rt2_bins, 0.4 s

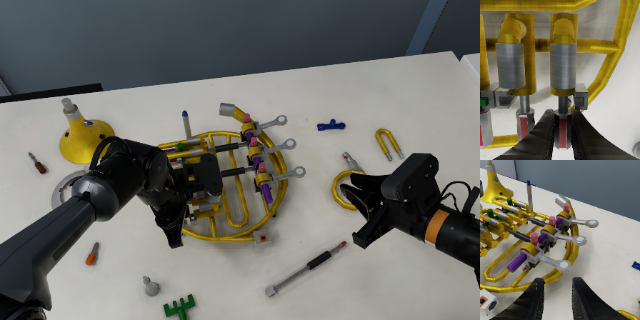R 267 -191 198, 76 49 -42, 54 -84 1, 21. L 324 93 73, 3 -11 -99, -100 -5 -2, 13. Camera -5 37 736, 54 -9 -83, -17 -99 0

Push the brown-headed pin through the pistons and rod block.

0 128 128 128 128 128 128 201 128 129 131 128 128 129 194
